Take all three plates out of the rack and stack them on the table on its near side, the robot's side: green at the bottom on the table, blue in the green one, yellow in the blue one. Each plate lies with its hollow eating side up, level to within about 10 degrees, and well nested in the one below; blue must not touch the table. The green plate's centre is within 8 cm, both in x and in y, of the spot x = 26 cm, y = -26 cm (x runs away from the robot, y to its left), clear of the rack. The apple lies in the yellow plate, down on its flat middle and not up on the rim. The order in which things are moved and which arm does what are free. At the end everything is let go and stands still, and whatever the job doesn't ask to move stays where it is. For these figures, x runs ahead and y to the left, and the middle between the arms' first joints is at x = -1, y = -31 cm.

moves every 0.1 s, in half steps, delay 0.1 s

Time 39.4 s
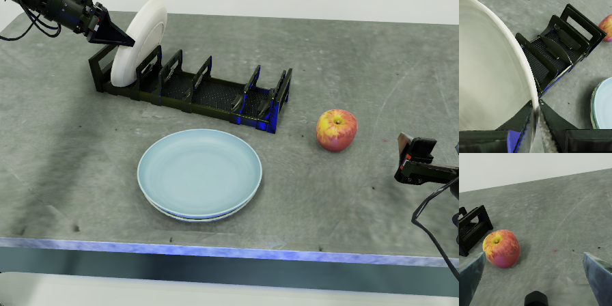C545 R572588347492525597598520503088 L458583403576562520544476413004

L499444455
L494452438
L486466429
L486474427
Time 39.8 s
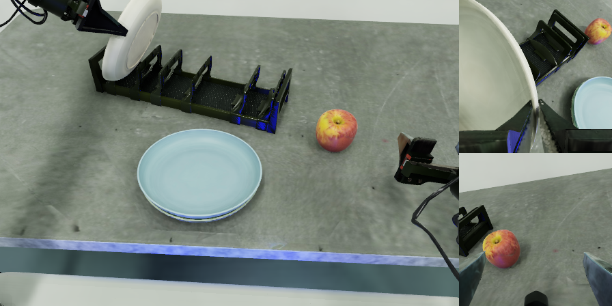C545 R572588347492525597598520503088 L457573393575563521545476414004

L488476425504502499496
L487478423
L494482446
L503492444507506503496
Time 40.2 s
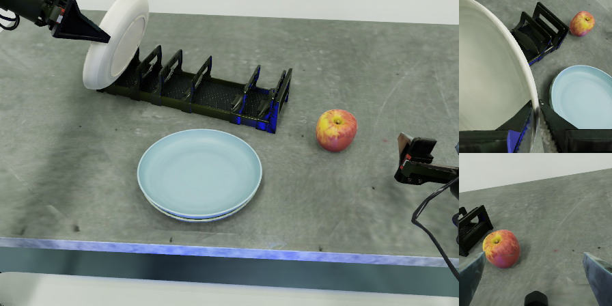C545 R572588347492525597598520503088 L453570381574564522545477414004

L511498433510510508496
L513498422512510512496
L510498447510508508496
L519508451512510512496
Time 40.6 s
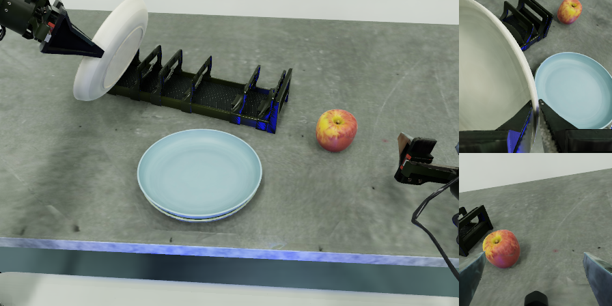C545 R572588347492525597598520503088 L455569368571567522543484411004

L528518446516512519496
L532518443518512521496
L531520447519512523496
L534524445519512525496
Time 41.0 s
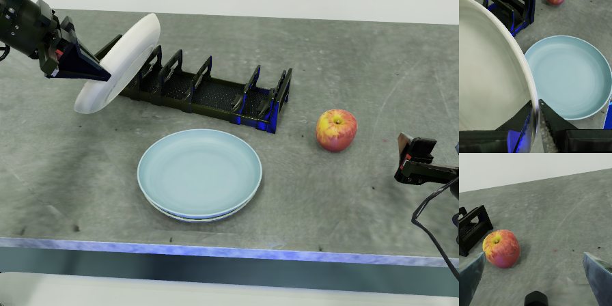C545 R572588347492525597598520503088 L460574357563574523537498407004

L528520456516510519496
L526520456518510519496
L531524451521510522496
L527518458518510519496
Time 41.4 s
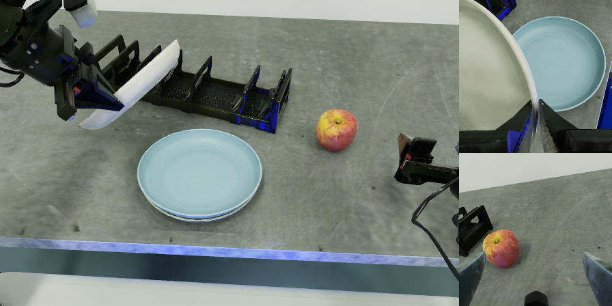C545 R572588347492525597598520503088 L466579347553581526527513404004

L526520464519508523496
L533528459521510526496
L525520471518506519496
L522524479518506519496
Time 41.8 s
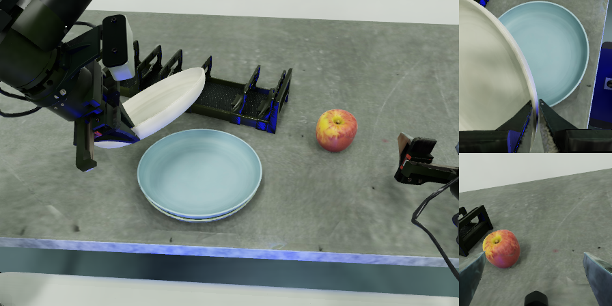C545 R572588347492525597598520503088 L471584338542586530515526405004

L530530476523510524496
L539540472526514530496
L537540481526512530496
L524522495520504517496
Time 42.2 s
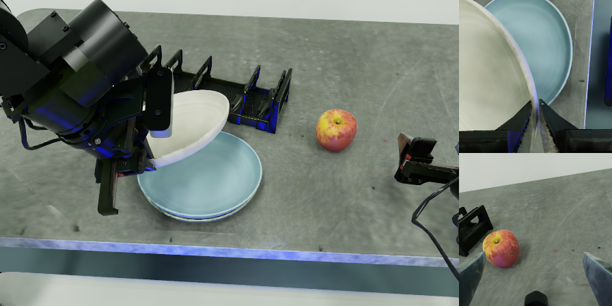C545 R572588347492525597598520503088 L477591332528588538499540408004

L520520500517504515496
L522522500518506517496
L524526497518508517496
L515512501514502508496
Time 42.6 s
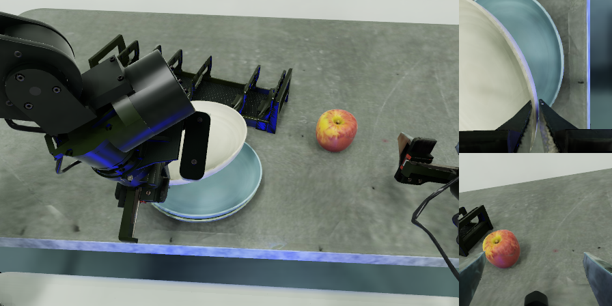C545 R572588347492525597598520503088 L481596331520588544488546412004

L513508504513502506496
L513510504512502508496
L513512504510504508496
L511508504509502506496
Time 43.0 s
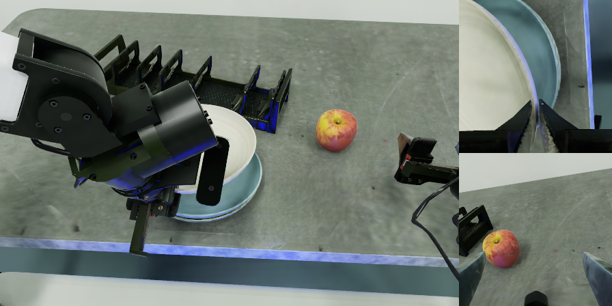C545 R572588347492525597598520503088 L482599331515587547483550415004

L513504504511502504496
L513504504511504506496
L513504504509502506496
L511500504509502502496
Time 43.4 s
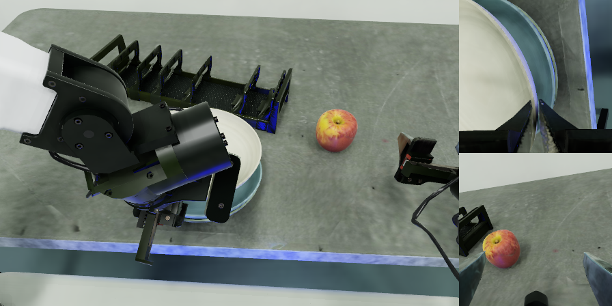C545 R572588347492525597598520503088 L484602330512586550477552417004

L507496505506500499496
L503494506
L501496506
L501496506
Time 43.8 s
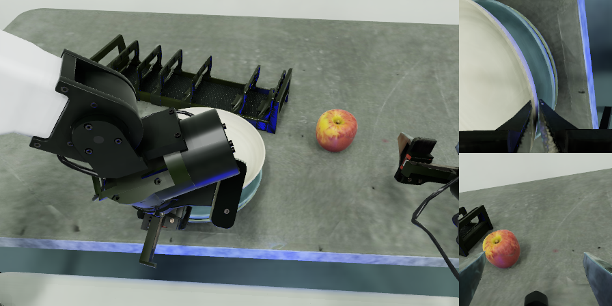C545 R572588347492525597598520503088 L485602330512585551477552418004

L501496506
L501496504
hold
hold
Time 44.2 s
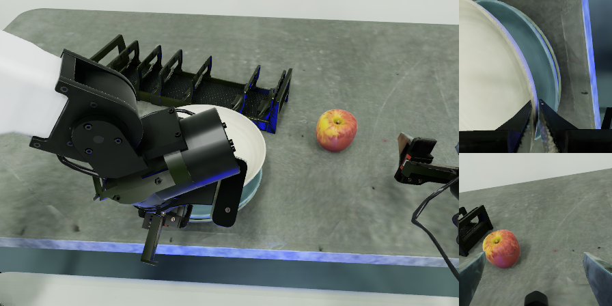C545 R572588347492525597598520503088 L485601331512584552477554419004

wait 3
L500508502494500501496
L500514502488500500496
L502518502484500501496
L506518499482502501496
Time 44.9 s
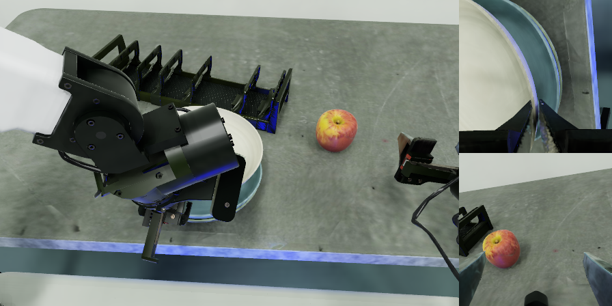C545 R572588347492525597598520503088 L484603332511587549479550416004

L506516499482504501496
L506514499484504501496
L506508497490502500496
L506504497
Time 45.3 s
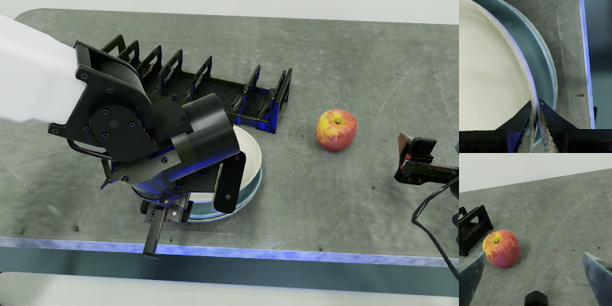C545 R572588347492525597598520503088 L484605332510590542478543412004

L506502497
L506502497
L506500497
L506500497
hold
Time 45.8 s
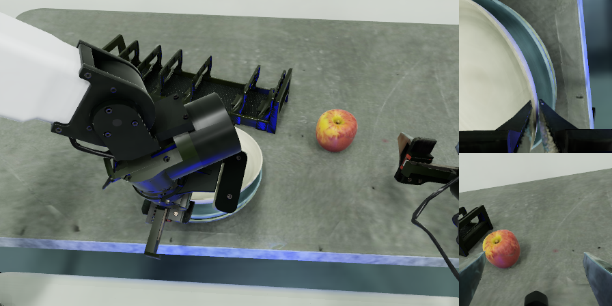C545 R572588347492525597598520503088 L485605332511591541479542412004

hold
hold
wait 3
R487496509485494495500 L498500500484500503514
R475492517471490489500 L500500502469500506513
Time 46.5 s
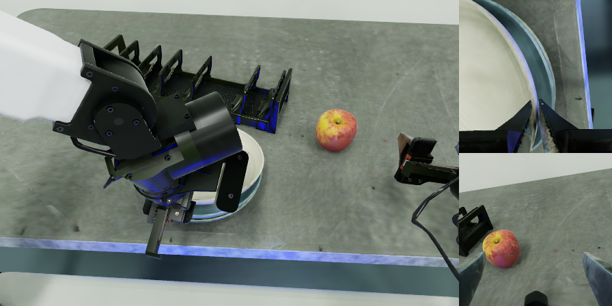C545 R571591347491530595598519503088 L485605332510592538479540411006

R468472526469486486500 L499490496465502507510
R470462534473488485500 L495482485467504508500
R472474536471490485500 L480462479482500503500
R474484534471490485500 L463448477494496499500
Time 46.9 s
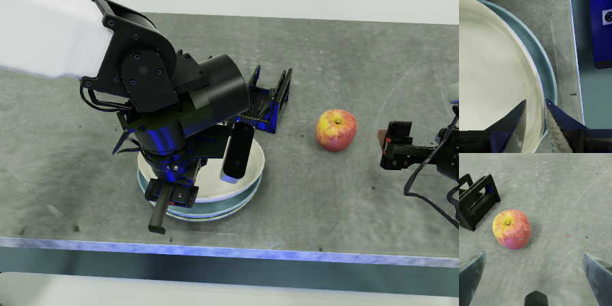C545 R564588352486552584599512509088 L485601332508597521478522405016

R483486526478494490500 L466454482
R484488523482494491500 L455468497505492495500
R485490527480494492500 L436476506511488492500
R482490532478492490500 L423474513514486489500
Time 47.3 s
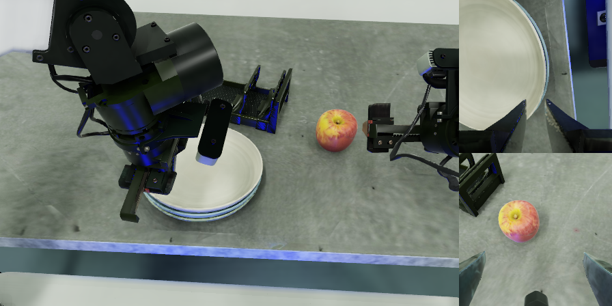C545 R561589356486566573599507513088 L477593331512596526483527405016

R486488521487494494500 L451488508507492495500
R484492521487494494500 L452488507507492495500
R481494530482492493500 L441484509509490492500
R479494537478490492500 L427476514512488488500
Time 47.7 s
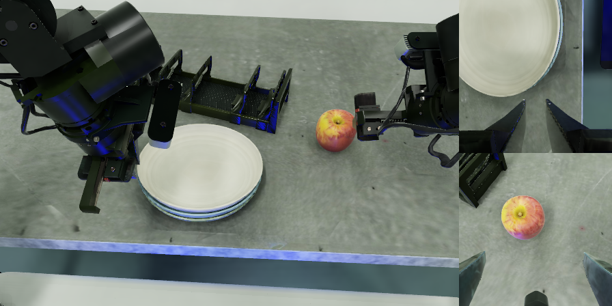C545 R558590360486576564599504516088 L466588334515593534493535407016

R486492523487494494500 L452490507507494495500
R484496523487494494500 L456490504507496493500
R482498532482492493500 L444486507508492490500
R477500541478490492500 L433476511512490488500
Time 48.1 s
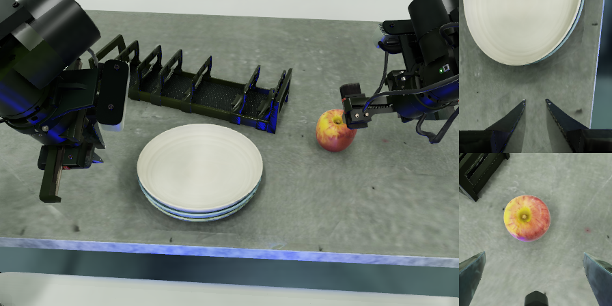C545 R555591364488584553598501520088 L455584337518589542503542410016

R485496527487494494500 L460488504507496493500
R492494512495496497500 L460490504507496493500
R497490507 L450488506508494488500
R496486509 L447482508510494488500
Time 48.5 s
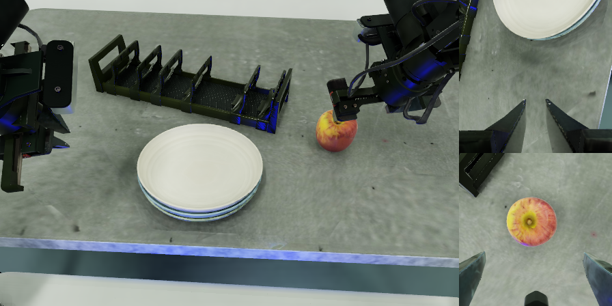C545 R554592367489588547597500523088 L444581339519584550513548413016

R496486509 L462488503506500491500
R498488509 L477500508505502493500
R497492507 L486508513505502493500
R499496504 L491512516505500493500
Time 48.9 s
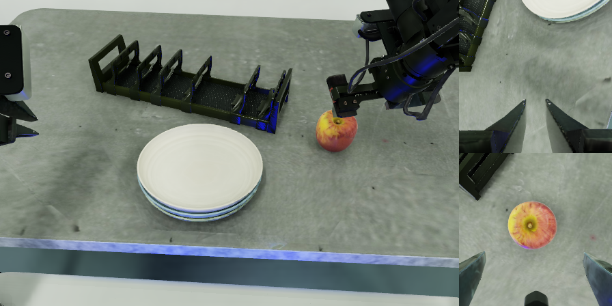C545 R553591367489587548597500524088 L437580341521582554519551416016

R500496502 L493510516505500493500
R500498502 L496508513503502495500
L498506511503502495500
L496506509503502495500
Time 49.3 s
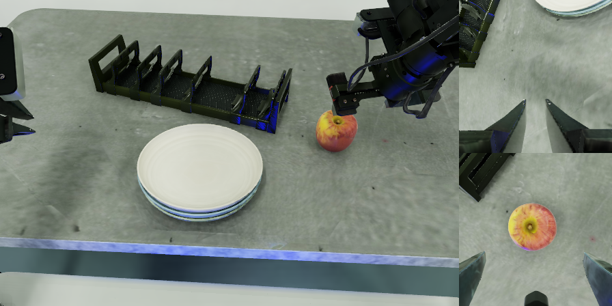C545 R553591368489587548597500524088 L435581344522580556521552417016

L496506509503500493500
L498506509503500493500
L503506506
L506504501
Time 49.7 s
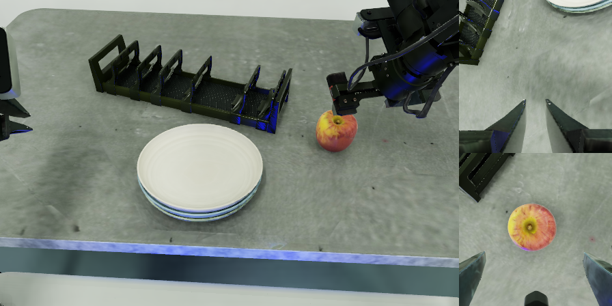C545 R553591368489587548597500524088 L434582346522579558523553418016

L506502499
L506502499
L506502499
L506502497
